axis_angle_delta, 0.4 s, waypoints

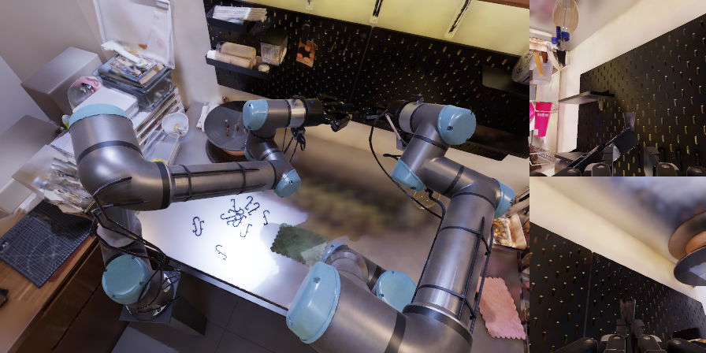R 484 -305 422, 76 30 -58, -36 93 1, 8. L 459 -241 436, 35 -91 -23, 94 35 1, 31. Camera -192 -24 1038, 56 3 -83, 6 -100 0

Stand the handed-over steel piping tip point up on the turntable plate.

right position: 0.0 0.0 0.0; rotation: -0.50 -0.82 -0.29 0.1; gripper: 0.0
left position: 0.7 -1.3 -1.6; gripper: 3.0
